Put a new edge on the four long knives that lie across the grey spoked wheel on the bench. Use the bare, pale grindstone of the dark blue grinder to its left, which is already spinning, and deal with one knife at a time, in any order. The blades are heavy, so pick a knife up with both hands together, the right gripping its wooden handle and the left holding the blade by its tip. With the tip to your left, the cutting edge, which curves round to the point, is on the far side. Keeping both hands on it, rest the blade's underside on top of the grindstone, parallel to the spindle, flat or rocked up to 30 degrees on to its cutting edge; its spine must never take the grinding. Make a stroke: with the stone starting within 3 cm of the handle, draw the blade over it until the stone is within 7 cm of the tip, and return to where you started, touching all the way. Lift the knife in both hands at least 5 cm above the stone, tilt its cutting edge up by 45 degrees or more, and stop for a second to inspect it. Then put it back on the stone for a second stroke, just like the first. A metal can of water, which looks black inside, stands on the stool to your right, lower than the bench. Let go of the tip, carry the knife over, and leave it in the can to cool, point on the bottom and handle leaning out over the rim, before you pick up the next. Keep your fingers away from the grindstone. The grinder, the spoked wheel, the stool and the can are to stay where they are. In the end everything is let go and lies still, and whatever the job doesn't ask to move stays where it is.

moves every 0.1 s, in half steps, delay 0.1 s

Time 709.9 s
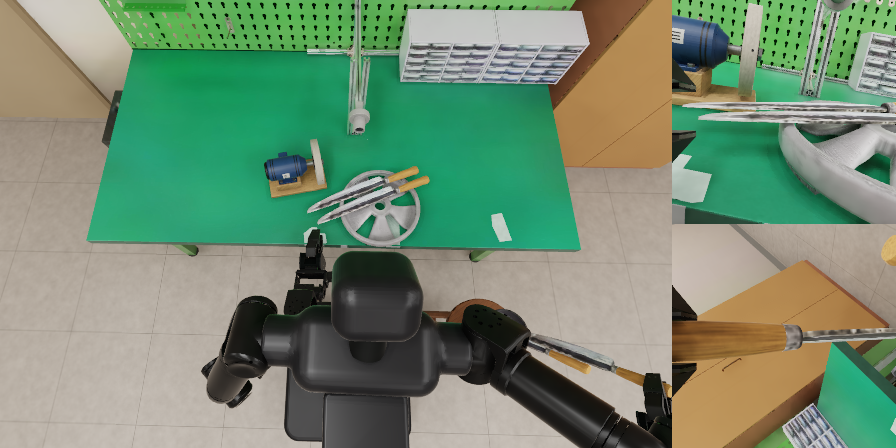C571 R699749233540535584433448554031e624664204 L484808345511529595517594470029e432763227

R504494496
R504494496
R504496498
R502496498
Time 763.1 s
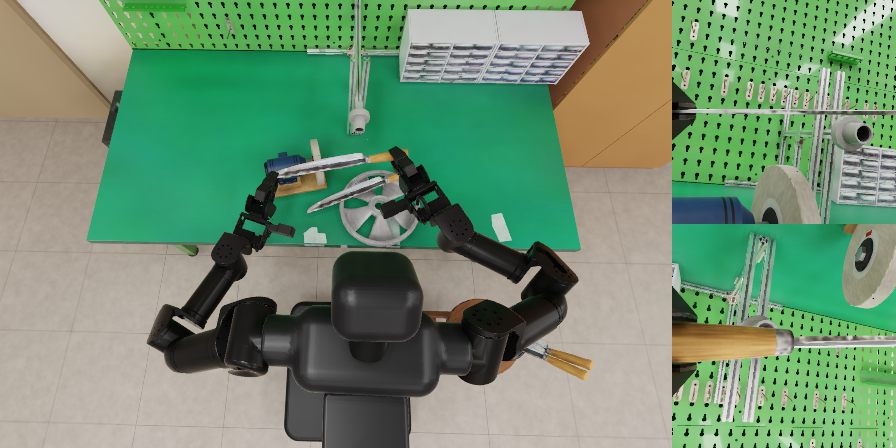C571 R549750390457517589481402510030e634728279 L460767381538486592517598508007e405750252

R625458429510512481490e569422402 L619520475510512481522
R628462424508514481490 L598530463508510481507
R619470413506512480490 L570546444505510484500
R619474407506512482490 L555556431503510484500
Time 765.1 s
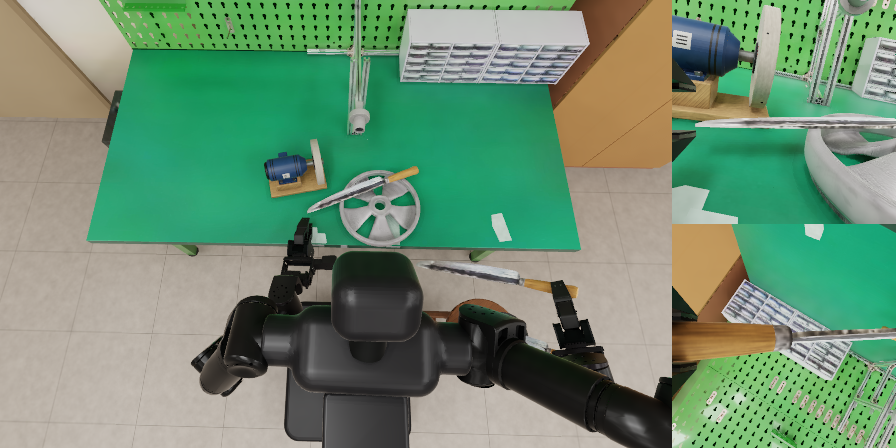C571 R645735282502521598447418519030e617643219 L475809355514528595518594470029e426762234

R580504371493516485490 L494502503
R580506371491518485490 L494502503
R576510375492520483490e483524444 L494502501
R576512373490522481490e478528436 L494502501
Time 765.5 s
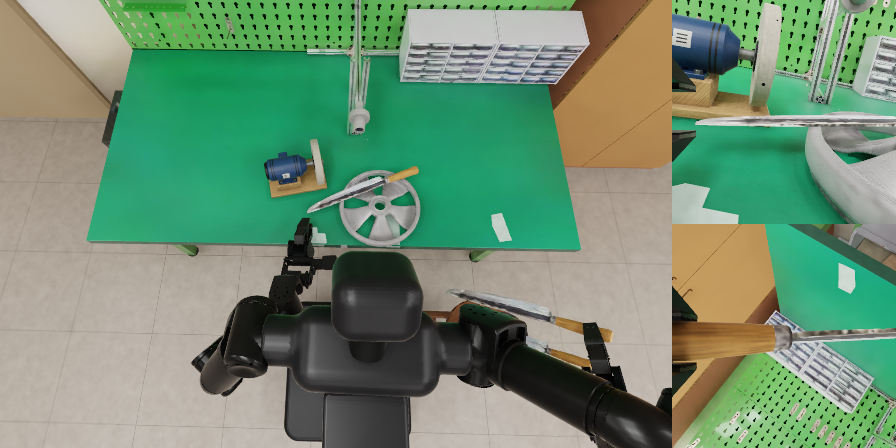C571 R660737257515526595441425530030e616645213 L475809356514528595518594470029e426762234

R574512376490524479490 L494502501
R572518380486526477490 L496502502
R569528390482528474490
R566534398482528474490e488540453
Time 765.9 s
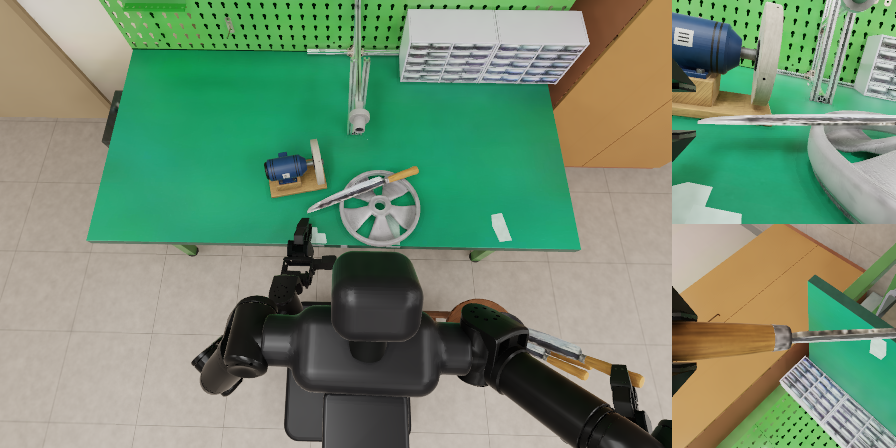C571 R675740234536531588437439548030e613651204 L475809356513528595517594470029e426762234

R556534421484524478490e490536459
R548528438488520483490
R532520463491514489490
R520514476493510493490
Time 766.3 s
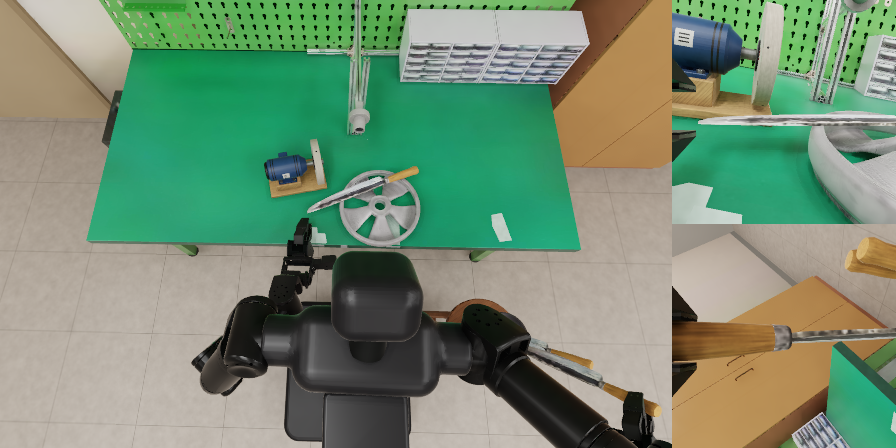C571 R684746221552534578438452562030e613657198 L474809356513528595517594470029e426762234

R509506489496504496490
R505500494
R502498496
R502498496
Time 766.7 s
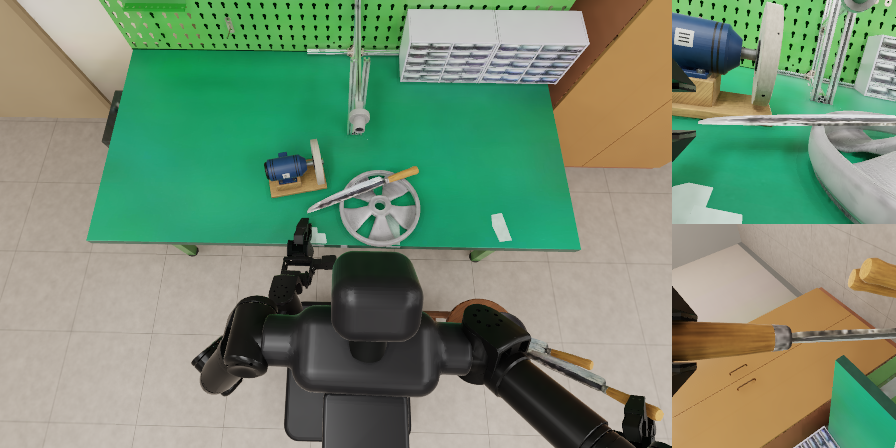C571 R685747220553535577439453564030e613658198 L474809356513528595517594470029e426762234

R502498496
R502498496
R502498496
hold
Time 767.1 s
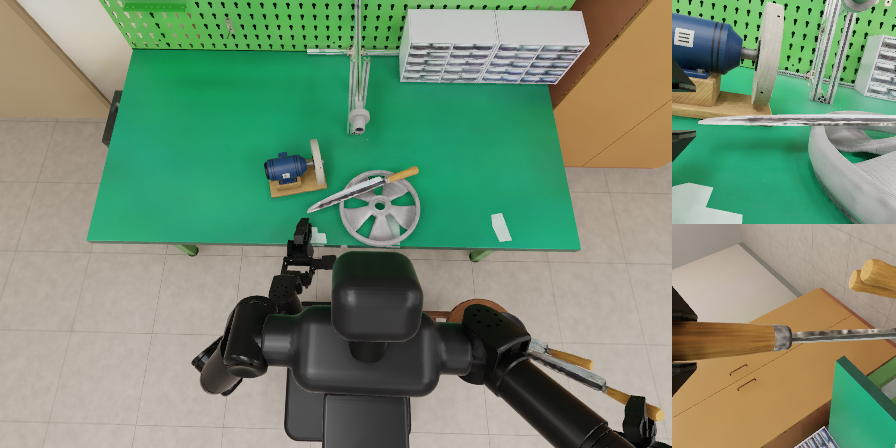C571 R685747220554535577438454564030e613658198 L474809356513528595517594470029e426762234

hold
hold
hold
hold
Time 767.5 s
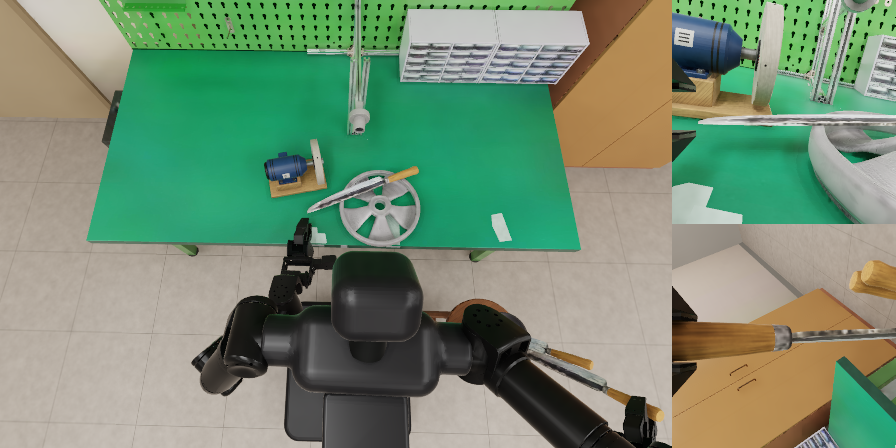C571 R685747220554535577438454564030e613658198 L474809356513528595517594470029e426762234

hold
hold
hold
hold
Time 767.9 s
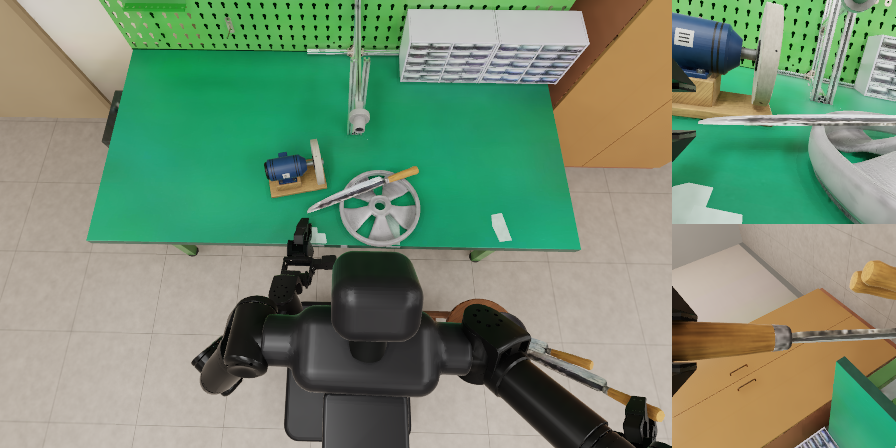C571 R685747220554535577438454564030e613658198 L474809356513528595517594470029e426762234

hold
hold
hold
hold
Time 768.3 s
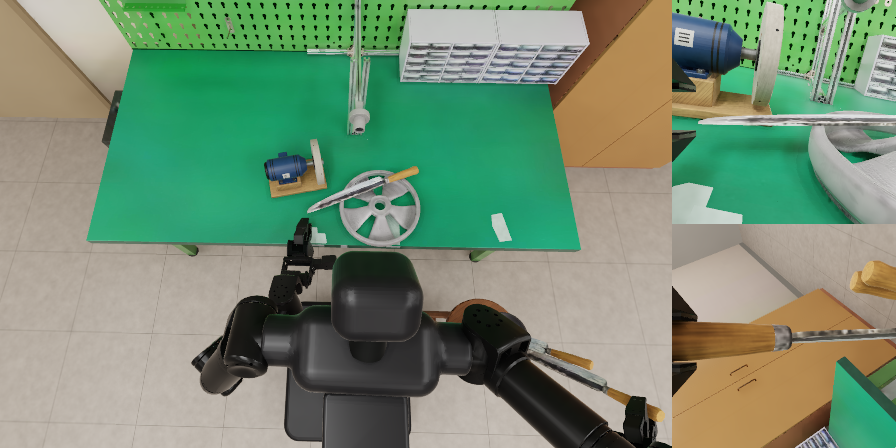C571 R685747220554535577438454564030e613658198 L474809356513528595517594470029e426762234

hold
hold
hold
hold
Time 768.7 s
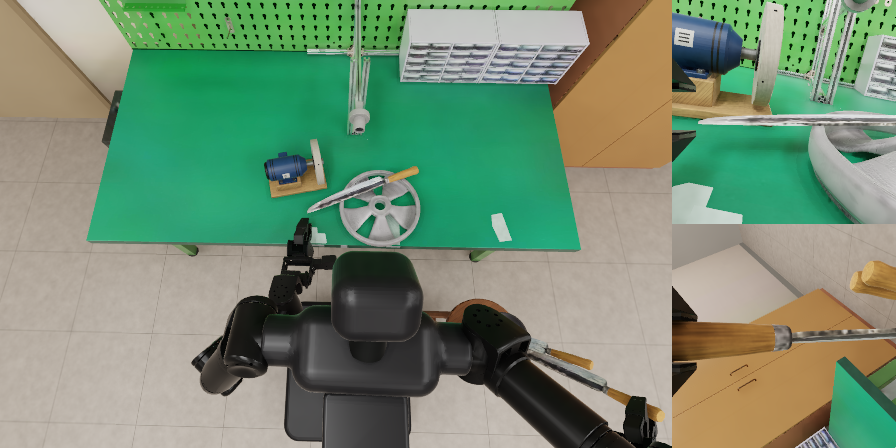C571 R685747220554535577438454564030e613658198 L474809356513528595517594470029e426762234

hold
hold
hold
hold
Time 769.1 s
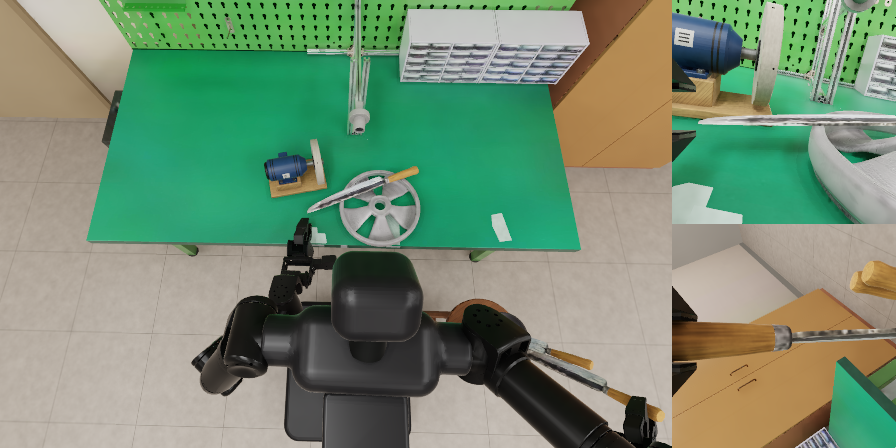C571 R685747220554535577438454564030e613658198 L474809356513528595517594470029e426762234

hold
hold
hold
hold
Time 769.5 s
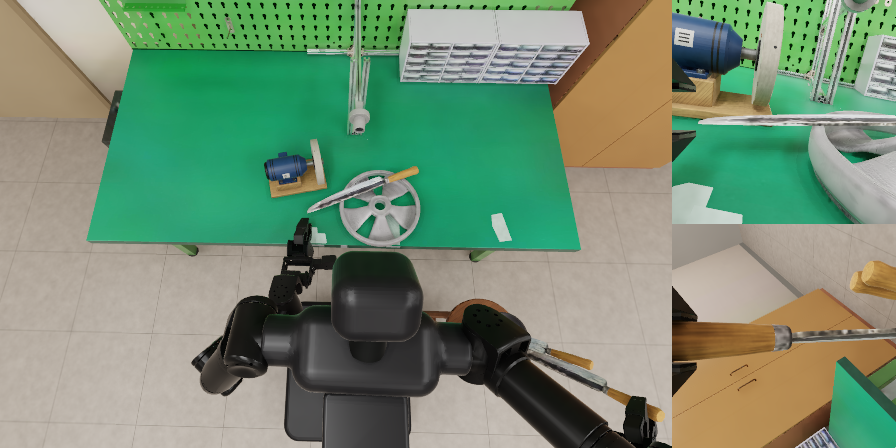C571 R685747220554535577438454564030e613658198 L474809356513528595517594470029e426762234

hold
hold
hold
hold
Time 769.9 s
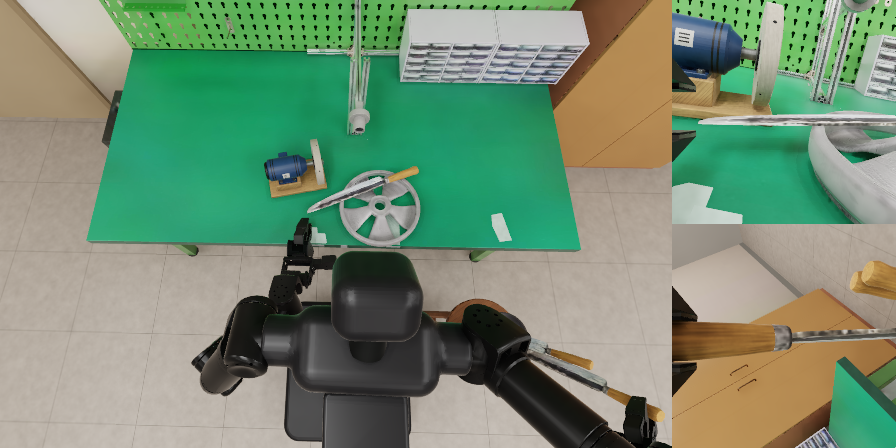C571 R685747220554535577438454564030e613658198 L474809356513528595517594470029e426762234

hold
hold
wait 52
R498510502
R496518504
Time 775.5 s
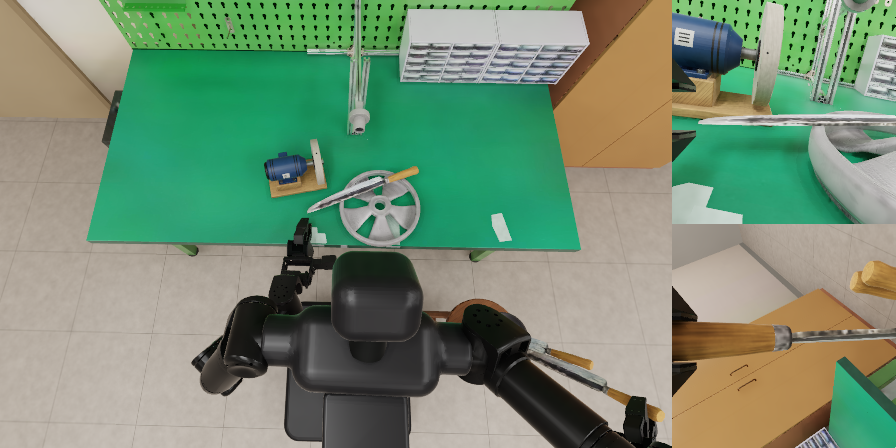C571 R685747219554535577438454564030e614659197 L474809356513528595517594470029e426762234

R489544511502498504490
R482564516501498506490
R478584522501498506490
R478594524503498506490
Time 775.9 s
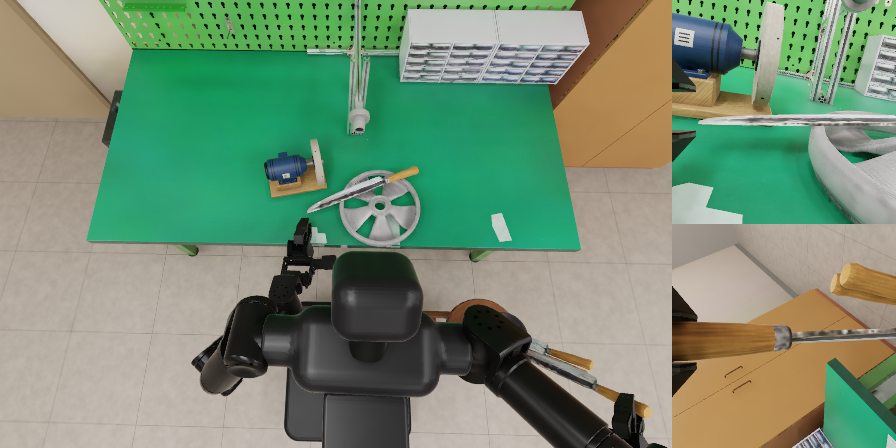C571 R683758221553536577439453564030e617666196 L474809356513528595517594470029e426762234

R475600528503496508490
R477598530503496508490
R477596530503498506490
R477598530505498507490
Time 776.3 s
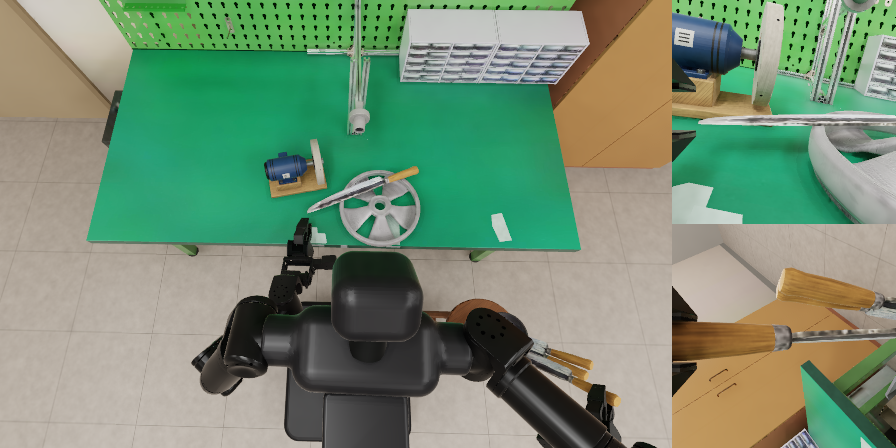C571 R679777225551537578441449563030e621680194 L474809356513528595517594470029e426762234

R479590528506498505490
R481578526504498504490
R486564523
R486556521504498502490e482558482
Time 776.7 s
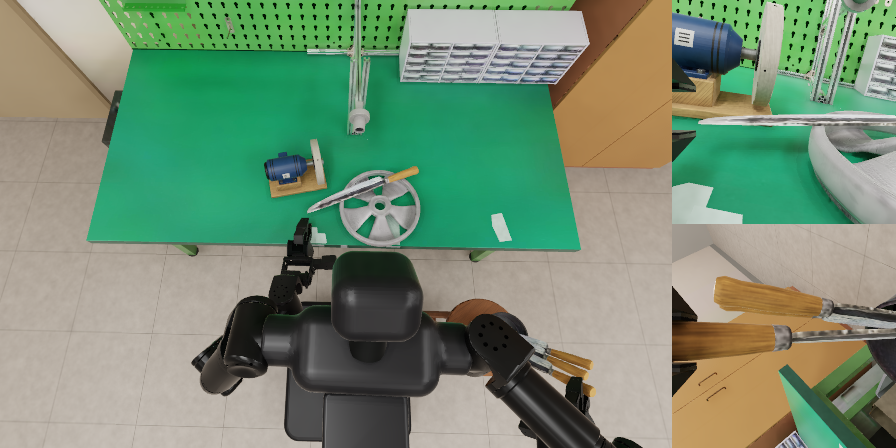C571 R675793229549537579443446561030e622694192 L474809356513528595517594470029e426762234

R490544519e472548477
R493534511506502501490
R497520510
R495514508
